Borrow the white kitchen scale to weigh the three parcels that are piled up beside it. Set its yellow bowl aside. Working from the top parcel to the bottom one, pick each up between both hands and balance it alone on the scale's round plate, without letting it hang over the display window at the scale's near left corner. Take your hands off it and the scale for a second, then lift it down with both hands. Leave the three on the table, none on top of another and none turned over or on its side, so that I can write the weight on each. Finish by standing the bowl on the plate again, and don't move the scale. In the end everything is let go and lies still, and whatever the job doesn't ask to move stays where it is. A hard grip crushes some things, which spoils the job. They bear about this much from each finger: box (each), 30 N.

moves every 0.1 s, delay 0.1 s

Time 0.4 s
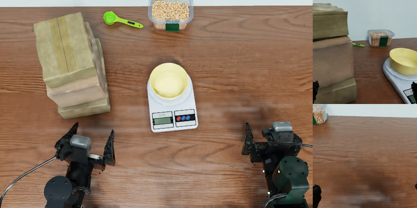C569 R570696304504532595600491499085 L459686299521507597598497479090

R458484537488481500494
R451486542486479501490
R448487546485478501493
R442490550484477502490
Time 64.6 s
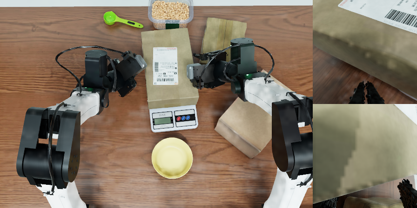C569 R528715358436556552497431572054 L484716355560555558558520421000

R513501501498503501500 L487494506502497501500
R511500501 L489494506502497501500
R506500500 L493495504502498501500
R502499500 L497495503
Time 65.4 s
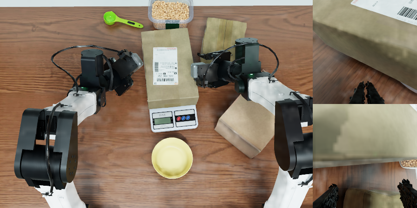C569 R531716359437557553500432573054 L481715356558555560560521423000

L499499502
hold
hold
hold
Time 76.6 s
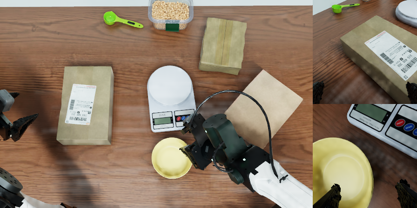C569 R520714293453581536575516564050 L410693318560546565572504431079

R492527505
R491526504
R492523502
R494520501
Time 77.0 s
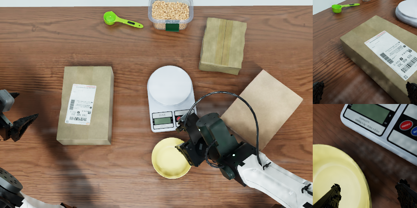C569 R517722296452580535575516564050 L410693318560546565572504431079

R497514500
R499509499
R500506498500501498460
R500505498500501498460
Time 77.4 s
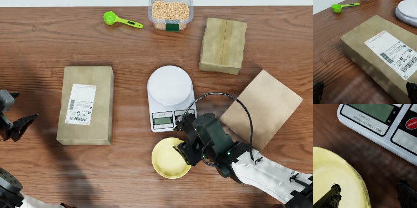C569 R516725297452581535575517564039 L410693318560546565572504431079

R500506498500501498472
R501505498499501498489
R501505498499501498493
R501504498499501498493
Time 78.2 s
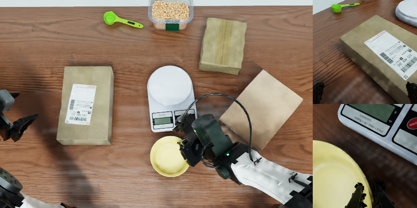C569 R515725297452581535575517564007 L410693318560546565572504431079

R500475500500500499494
R498472504
R493469510505499503494
R490471513506499504494
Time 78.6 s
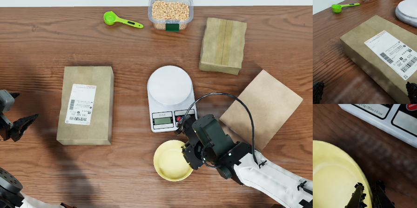C569 R518723293457585531576516562007 L410693318560546565572504431079

R491476511506499504494
R492480510505499504494
R493482509505499503494
R493482509505499503494
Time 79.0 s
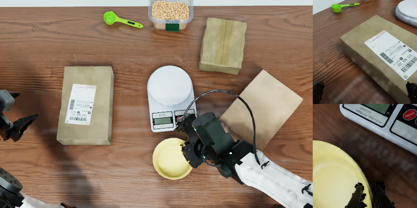C569 R518721294457584532576516563007 L410693318560546565572504431079

R493482509505499503494
R493484508505500503494
R496490505503500502494
R499497502
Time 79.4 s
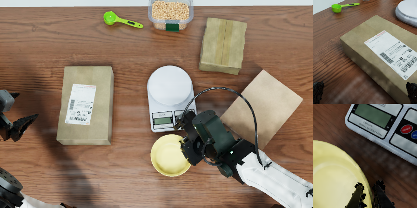C569 R516717296454582535576516563007 L410693318560546565572504431079

R499499501
hold
R499493504
R498486507501500501494
R496476516500499500494
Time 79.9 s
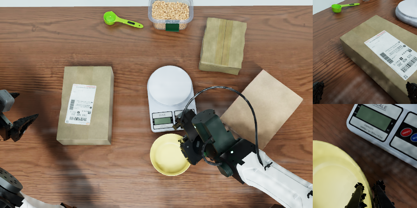C569 R515716297454582535576516563007 L410693318560546565572504431079

R496470523499499500494
R494465536499499501494
R495469543497499500494
R496480549496498500494
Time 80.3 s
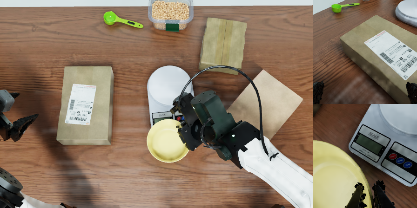C569 R514703306455582536576514563007 L410693318560546565572504431079

R497485555497498501494
R500498559497498501494
R502507560497497501494
R504521559496497501494
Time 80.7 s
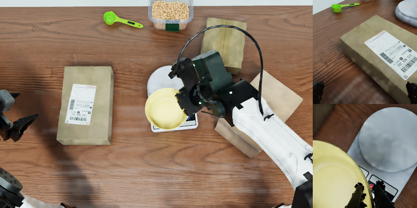C569 R513696326456582536577514562007 L410693318560546565572504431079

R505529557496497501494
R505535551497497501494
R504537545497497501494
R502536533498497502494
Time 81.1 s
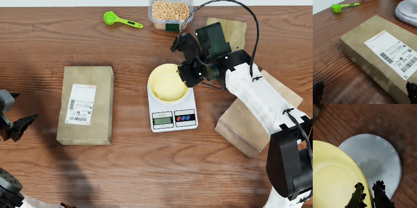C569 R515702347456582536577514562007 L410693318560546565572504431079

R501534525498497502494
R501531513498498502494
R500529507498498502494
R501526501497499502494
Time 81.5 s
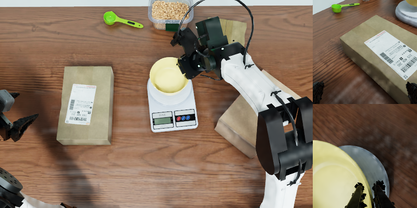C569 R515709355455581537576513563007 L410693318560546565572504431079

R502528496495499501494
R503528494494499501494
R504528492493499501494
R504528492493499501494
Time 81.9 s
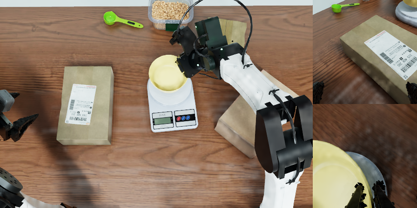C569 R514709357454580539576512564007 L410693318560546565572504431079

R504527492493500501494
R505527492493500500494
R505528491493500500494
R504524492494500500534
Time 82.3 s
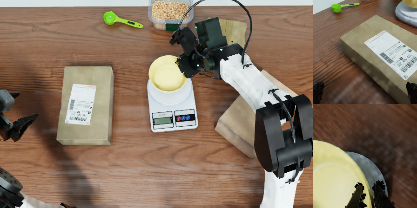C569 R515711357454580538575513564007 L410693318560546565572504431079

R502514495496500500534
R500503498499500501521
hold
hold
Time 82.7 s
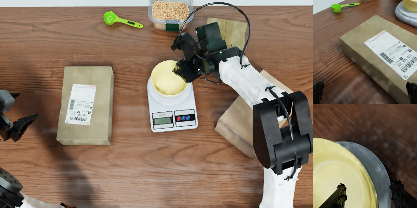C569 R515716355453582534575516564039 L410693318560546565572504431079

hold
hold
hold
hold
R501498501
R500498501
R500498501
R500498501
R500498501
hold
R500498501
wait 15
R502485500502500500500
R503471500504500501500
R507461498503500501500
R509453497504499501500
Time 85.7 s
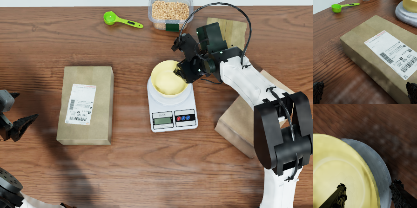C569 R516715354454582533576517563039 L410693318560546565572504431079

R513449496504499501515
R514448493503499501515
R515447491503498501525
R515446491503498502519
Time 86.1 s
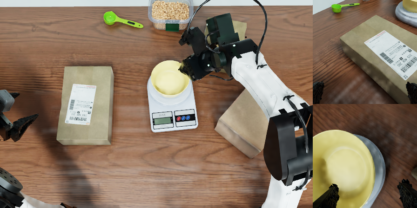C569 R521702350456583533577517562058 L410693318560546565572504431079

R511453494504497502516
R507461496504497502508
R501475498503497502500
R498484498503497502500
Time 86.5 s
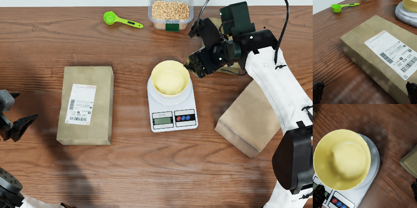C569 R526690348456583534577516561079 L410693318560546565572504431079

R497489498502497502500
R498490498502497502500
R498489498502497502500
R498489498502498502500
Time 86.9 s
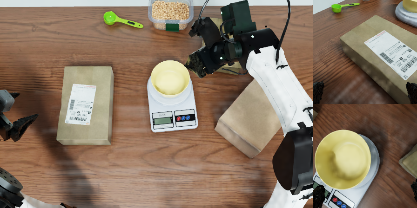C569 R526689348456583534577516562079 L410693318560546565572504431079

R498490499502498502500
R498492500
R499495500
hold
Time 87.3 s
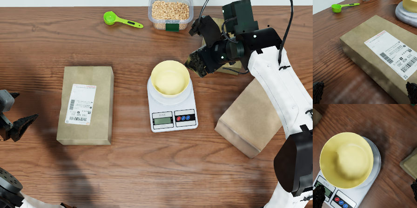C569 R526687348454582534575516564079 L410693318560546565572504431079

hold
hold
hold
hold
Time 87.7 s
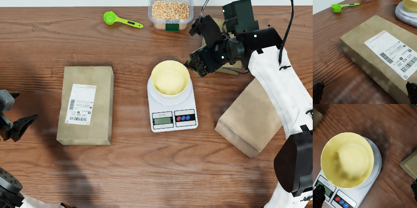C569 R526687348453582534575516564079 L410693318560546565572504431079

hold
hold
hold
hold
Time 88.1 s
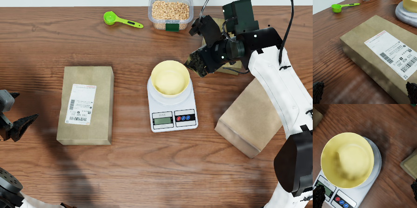C569 R526687348453582534575516564079 L410693318560546565572504431079

hold
hold
hold
hold
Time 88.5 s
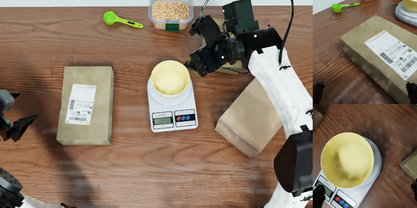C569 R526687348453582534575516564079 L410693318560546565572504431079

done
